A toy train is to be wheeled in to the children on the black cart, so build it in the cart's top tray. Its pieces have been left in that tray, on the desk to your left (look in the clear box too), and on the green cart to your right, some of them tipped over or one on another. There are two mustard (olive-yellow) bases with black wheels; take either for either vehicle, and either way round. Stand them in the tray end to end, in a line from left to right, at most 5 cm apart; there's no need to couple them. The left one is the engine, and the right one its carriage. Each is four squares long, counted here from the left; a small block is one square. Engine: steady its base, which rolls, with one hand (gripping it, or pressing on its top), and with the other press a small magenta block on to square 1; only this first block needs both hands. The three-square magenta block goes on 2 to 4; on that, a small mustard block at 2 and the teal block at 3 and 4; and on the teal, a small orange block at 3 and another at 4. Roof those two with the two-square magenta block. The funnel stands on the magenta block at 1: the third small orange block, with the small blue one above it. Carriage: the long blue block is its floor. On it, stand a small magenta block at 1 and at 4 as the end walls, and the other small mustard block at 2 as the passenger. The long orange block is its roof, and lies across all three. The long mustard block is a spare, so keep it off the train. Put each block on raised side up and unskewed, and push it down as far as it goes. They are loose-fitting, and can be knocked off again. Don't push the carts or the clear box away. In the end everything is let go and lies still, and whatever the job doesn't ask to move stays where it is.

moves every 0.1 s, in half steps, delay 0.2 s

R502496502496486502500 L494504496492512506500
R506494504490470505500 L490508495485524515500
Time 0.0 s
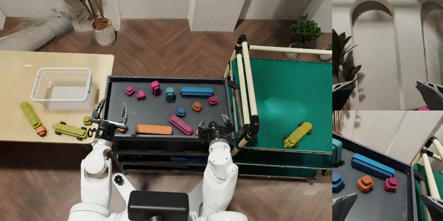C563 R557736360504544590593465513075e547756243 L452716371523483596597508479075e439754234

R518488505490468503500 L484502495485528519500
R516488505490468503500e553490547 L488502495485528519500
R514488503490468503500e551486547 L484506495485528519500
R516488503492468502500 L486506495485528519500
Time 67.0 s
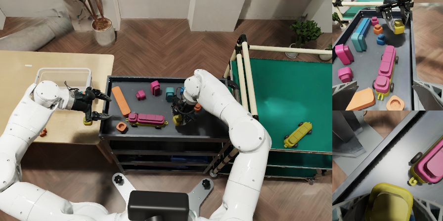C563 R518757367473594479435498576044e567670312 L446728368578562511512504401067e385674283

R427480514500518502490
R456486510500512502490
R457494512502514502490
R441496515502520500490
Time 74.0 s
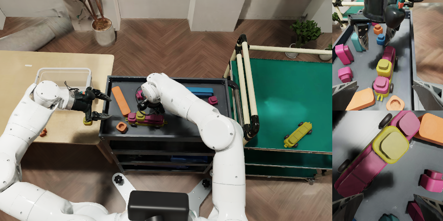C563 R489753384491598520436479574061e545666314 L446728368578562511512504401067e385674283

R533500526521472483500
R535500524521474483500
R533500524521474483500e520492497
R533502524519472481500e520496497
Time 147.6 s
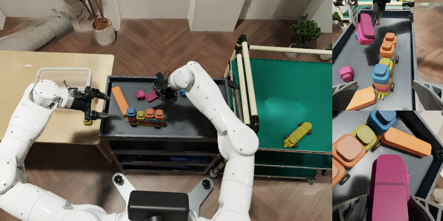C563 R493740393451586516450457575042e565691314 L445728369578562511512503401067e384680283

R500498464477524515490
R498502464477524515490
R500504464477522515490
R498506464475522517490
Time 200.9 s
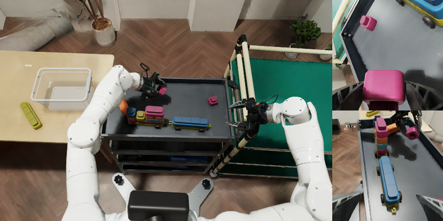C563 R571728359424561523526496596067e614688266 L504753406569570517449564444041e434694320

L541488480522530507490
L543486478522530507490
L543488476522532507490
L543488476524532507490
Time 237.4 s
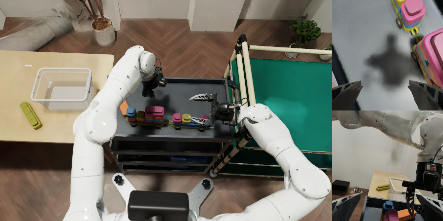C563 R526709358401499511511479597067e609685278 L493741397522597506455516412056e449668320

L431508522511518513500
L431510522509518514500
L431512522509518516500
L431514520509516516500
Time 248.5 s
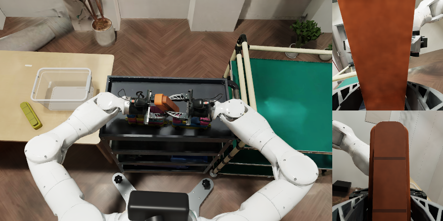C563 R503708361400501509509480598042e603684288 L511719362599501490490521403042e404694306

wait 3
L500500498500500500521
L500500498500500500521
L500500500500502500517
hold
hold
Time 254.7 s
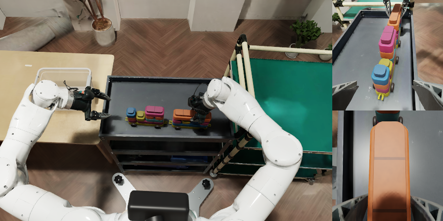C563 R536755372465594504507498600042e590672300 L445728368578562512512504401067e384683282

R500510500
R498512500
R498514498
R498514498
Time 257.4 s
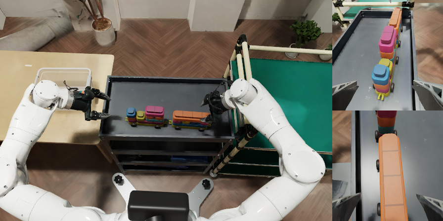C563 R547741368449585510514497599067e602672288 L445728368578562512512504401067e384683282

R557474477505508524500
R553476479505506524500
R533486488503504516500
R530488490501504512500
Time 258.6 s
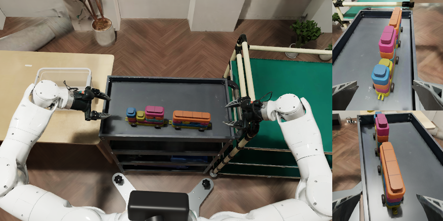C563 R568730361426564521524496597067e613680269 L445728368578562512512504401067e384683282

R512496495500502506500
R512498495
R506498498
hold
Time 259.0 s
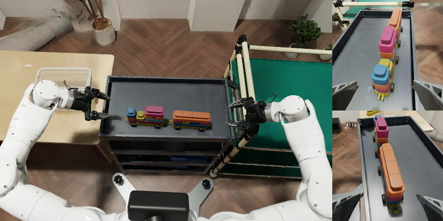C563 R570729360425562522525496597067e614680267 L445728368578562512512504401067e384683282

hold
hold
hold
hold
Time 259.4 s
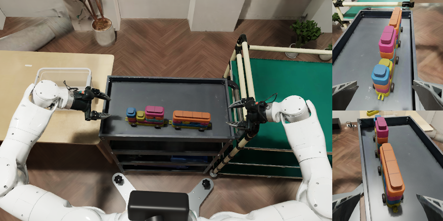C563 R571728360425562522525496597067e614680267 L445728368578562512512504401067e384683282

hold
hold
hold
hold
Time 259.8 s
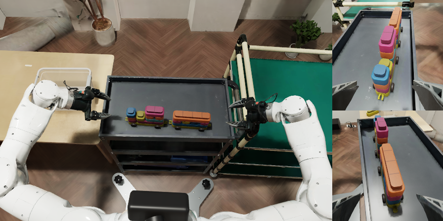C563 R571728360424562522526496597067e614680267 L445728368578562512512504401067e384683282

hold
hold
hold
hold
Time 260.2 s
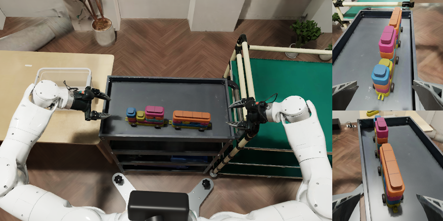C563 R571728360424562522526496597067e614680267 L445728368578562512512504401067e384683282

done
